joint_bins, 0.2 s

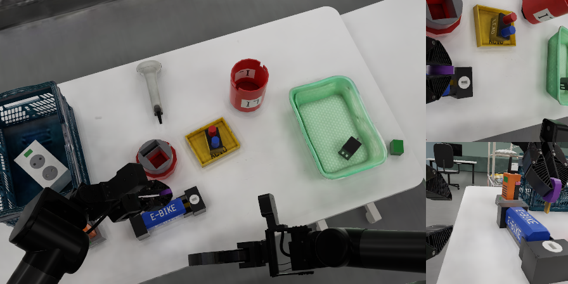R joints -21 -55 78 -99 -109 8 19, 266 -32 73, 28 89 -36, 1 -37 -93, 33. L joints -34 33 -55 -95 8 32 -49, 429 -8 109, 5 -68 -73, -100 -5 -1, 11. Camera 129 -21 1166, 34 -12 -93, -34 -94 0

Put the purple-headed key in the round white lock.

128 128 128 128 128 128 128 84 127 124 129 135 128 124 128 0
